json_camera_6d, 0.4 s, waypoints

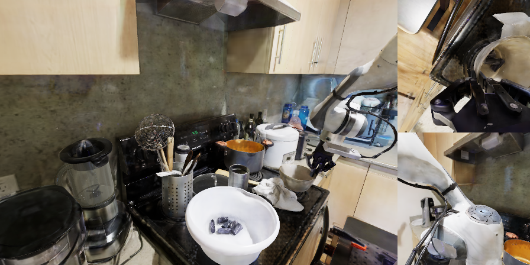R 528 192 924, -21 92 32, -97 -23 3, 6. Camera 548, 3 -95 -31
{"arm": {"position": [0.528, 0.192, 0.924], "rotation": [-0.100, 0.310, -0.945, -0.973, -0.229, 0.028], "gripper": 0.006}}

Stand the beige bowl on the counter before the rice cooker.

{"arm": {"position": [0.524, 0.182, 0.914], "rotation": [-0.105, 0.301, -0.948, -0.966, -0.258, 0.026], "gripper": 0.000}}
